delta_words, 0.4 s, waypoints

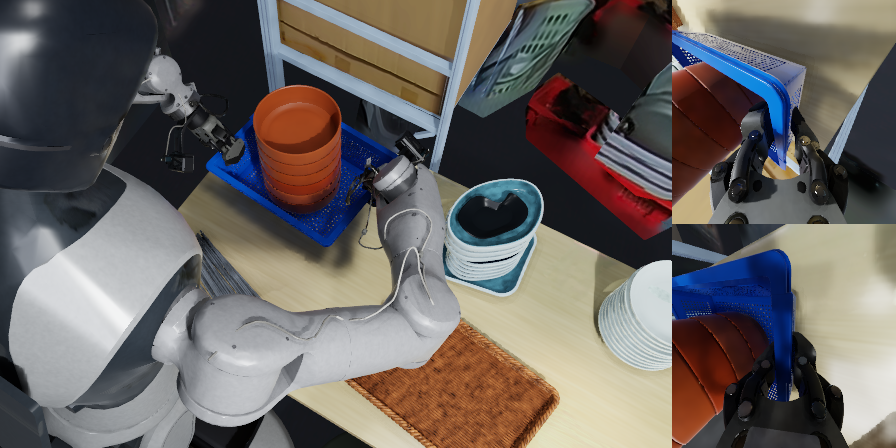R 76 1204 746, -20 83 53, 70 49 -52, 10. L -227 1202 828, 55 79 -26, -65 60 47, 16. Camera 1277, 0 88 48, 100 0 0

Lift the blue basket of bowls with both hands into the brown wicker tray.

R left 1 up 59 near 51 tipaway 1 close 10 L up 58 near 50 tipright 1 close 16
